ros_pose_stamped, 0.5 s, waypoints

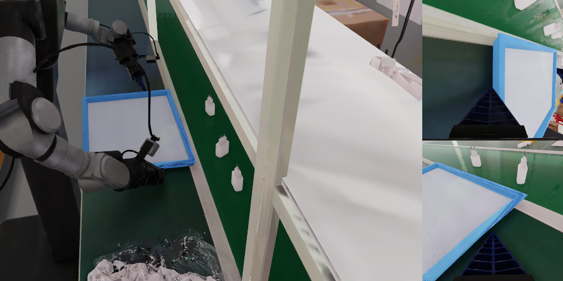R 319 -223 19, 60 66 -46, 70 -71 -12, 0. L 320 298 29, 39 -62 -68, -7 -76 65, 0. Camera 234 -1228 843, 19 79 -58, 97 -23 1
right_pose: {position: {x: 0.3185, y: -0.2232, z: 0.0194}, orientation: {x: -0.801, y: -0.294, z: -0.462, w: 0.243}}
right_gripper: {position: 0.0000}
left_pose: {position: {x: 0.3196, y: 0.2982, z: 0.0291}, orientation: {x: 0.916, y: 0.034, z: 0.198, w: 0.346}}
left_gripper: {position: 0.0000}

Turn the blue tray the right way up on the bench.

right_pose: {position: {x: 0.3128, y: -0.2239, z: 0.0142}, orientation: {x: -0.793, y: -0.297, z: -0.467, w: 0.255}}
left_pose: {position: {x: 0.3138, y: 0.3012, z: 0.0235}, orientation: {x: 0.913, y: 0.034, z: 0.195, w: 0.356}}
